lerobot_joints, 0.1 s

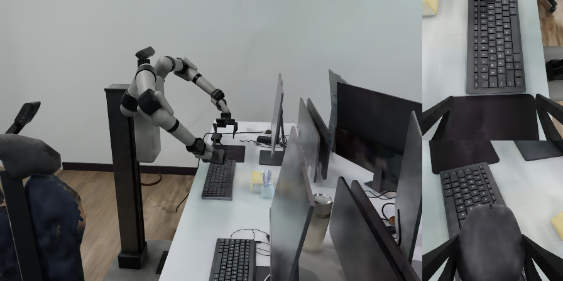R joints -61 64 -96 -105 43 -13 -18, 356 -92 116, 27 77 -58, 95 -31 3, 64. L joints -54 76 -72 -111 28 0 -50, 364 168 146, 0 -63 -78, -100 0 0, 89. Camera 496 -1749 822, -10 93 -34, 99 11 0
{"right_j1.pos": -60.8, "right_j2.pos": 64.3, "right_j3.pos": -95.5, "right_j4.pos": -105.5, "right_j5.pos": 42.8, "right_j6.pos": -12.5, "right_j7.pos": -18.1, "right_grip.pos": 71, "left_j1.pos": -54.1, "left_j2.pos": 75.6, "left_j3.pos": -71.6, "left_j4.pos": -110.6, "left_j5.pos": 27.6, "left_j6.pos": 0.4, "left_j7.pos": -49.7, "left_grip.pos": 99}

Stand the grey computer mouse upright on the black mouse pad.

{"right_j1.pos": -64.2, "right_j2.pos": 56.1, "right_j3.pos": -93.5, "right_j4.pos": -106.8, "right_j5.pos": 43.1, "right_j6.pos": -4.6, "right_j7.pos": -20.9, "right_grip.pos": 40, "left_j1.pos": -52.9, "left_j2.pos": 75.6, "left_j3.pos": -71.2, "left_j4.pos": -110.7, "left_j5.pos": 29.8, "left_j6.pos": -2.2, "left_j7.pos": -49.2, "left_grip.pos": 100}
